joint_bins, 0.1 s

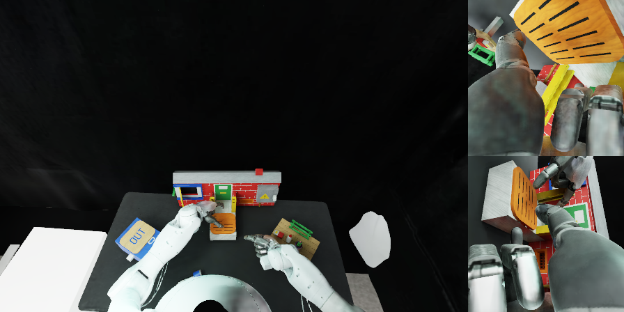R joints 21 -55 53 113 -32 -21 -39, 418 -118 132, 24 93 -28, -31 35 89, 30, tips -52 -72 199, -50 -112 199, -26 -72 102, -8 -80 92, 10 -88 83. L joints 45 -21 49 78 -117 28 -15, 534 17 103, -5 -49 -87, 100 5 -8, 93, tips -58 46 195, -60 155 194, -23 77 100, -6 82 91, 13 89 80. Camera -47 -36 1183, 68 -1 -73, 2 -100 3

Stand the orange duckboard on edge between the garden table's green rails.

127 142 121 123 141 109 141 81 128 128 128 128 128 128 128 128 128 128 128 128 128 128 128 128 128 128 128 128 128 128 245 128 128 128 128 128 128 128 128 128 128 128 128 128 128 128
